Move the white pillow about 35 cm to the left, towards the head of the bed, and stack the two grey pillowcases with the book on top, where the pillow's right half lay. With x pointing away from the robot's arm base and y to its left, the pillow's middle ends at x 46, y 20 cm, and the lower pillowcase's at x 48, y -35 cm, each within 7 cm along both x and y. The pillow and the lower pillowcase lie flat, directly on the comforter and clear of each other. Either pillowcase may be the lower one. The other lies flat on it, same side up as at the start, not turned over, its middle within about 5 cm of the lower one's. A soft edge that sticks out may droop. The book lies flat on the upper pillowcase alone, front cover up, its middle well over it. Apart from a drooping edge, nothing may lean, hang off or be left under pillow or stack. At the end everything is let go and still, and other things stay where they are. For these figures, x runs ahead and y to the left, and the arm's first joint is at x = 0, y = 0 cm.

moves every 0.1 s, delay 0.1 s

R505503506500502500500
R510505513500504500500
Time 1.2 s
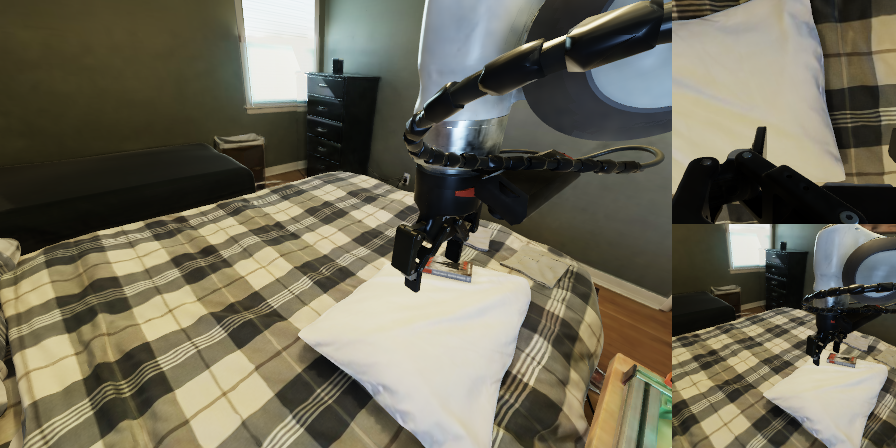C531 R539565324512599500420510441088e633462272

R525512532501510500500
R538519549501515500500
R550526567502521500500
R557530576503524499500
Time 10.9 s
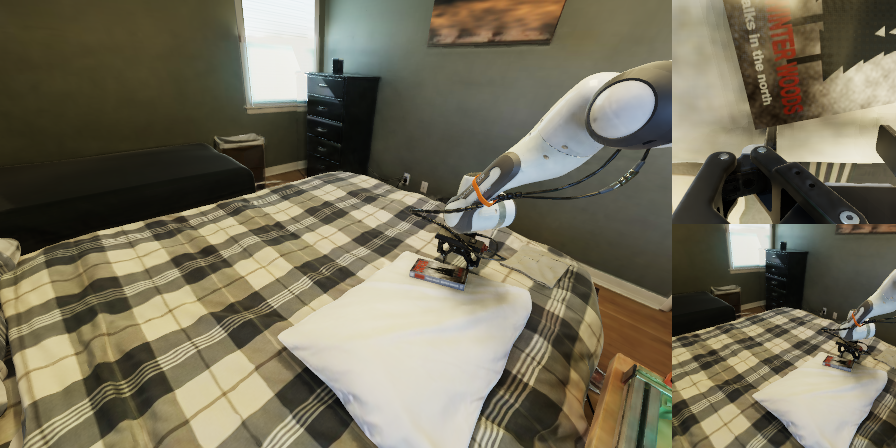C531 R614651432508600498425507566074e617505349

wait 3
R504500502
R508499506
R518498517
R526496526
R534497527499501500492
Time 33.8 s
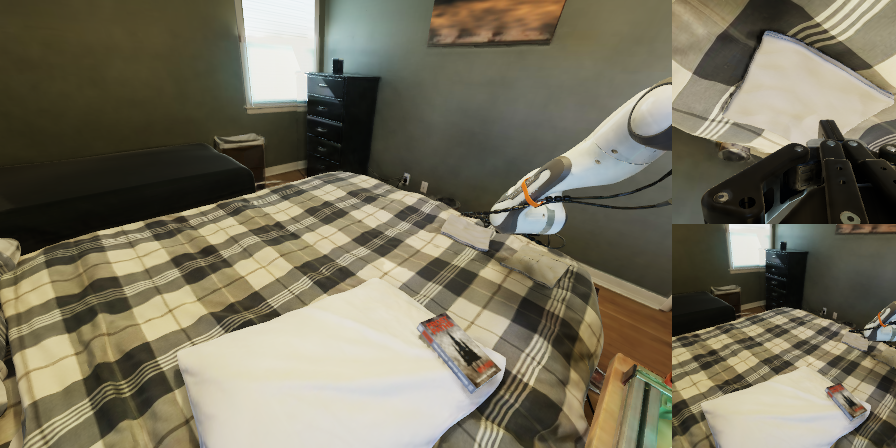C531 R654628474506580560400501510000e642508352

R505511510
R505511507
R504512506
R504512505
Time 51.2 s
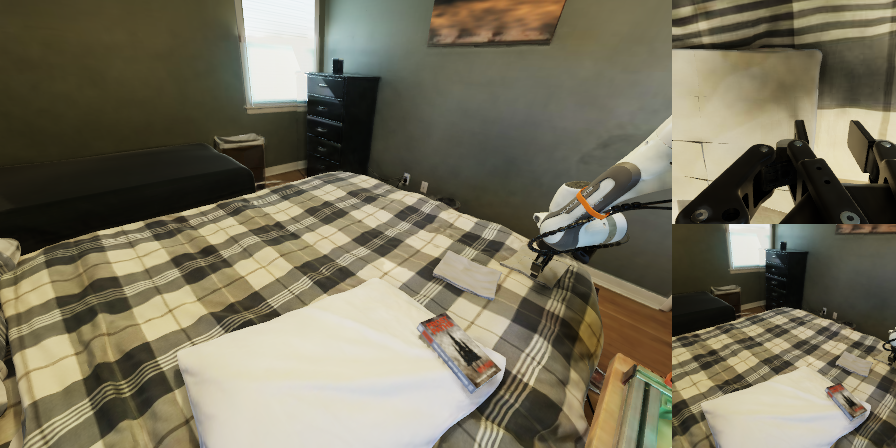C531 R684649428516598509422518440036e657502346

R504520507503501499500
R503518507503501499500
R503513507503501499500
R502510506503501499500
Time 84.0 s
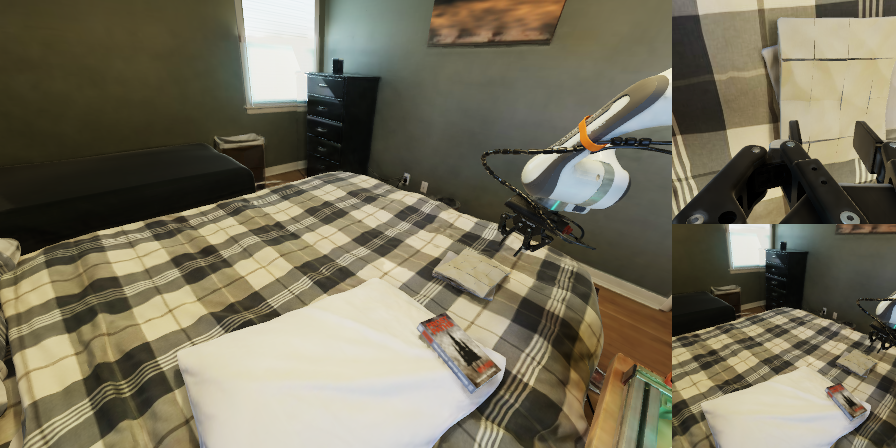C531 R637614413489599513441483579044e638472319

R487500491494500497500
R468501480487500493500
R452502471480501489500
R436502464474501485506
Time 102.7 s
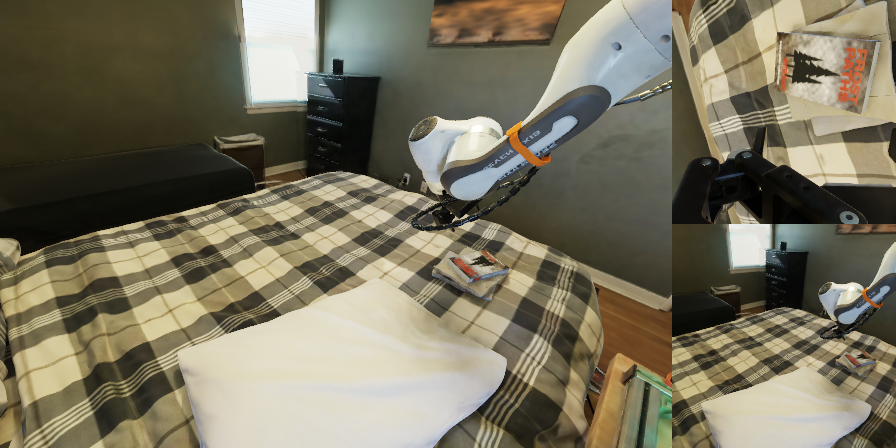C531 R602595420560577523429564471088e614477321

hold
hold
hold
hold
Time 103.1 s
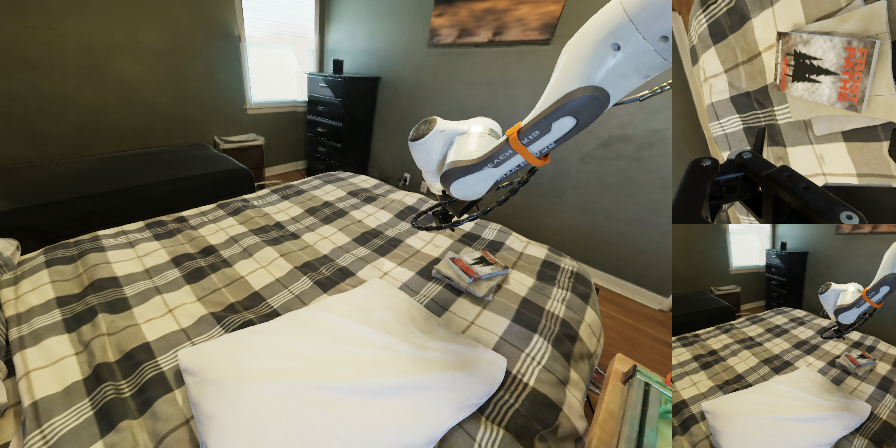C531 R602595420560577523429564471088e614477321

done
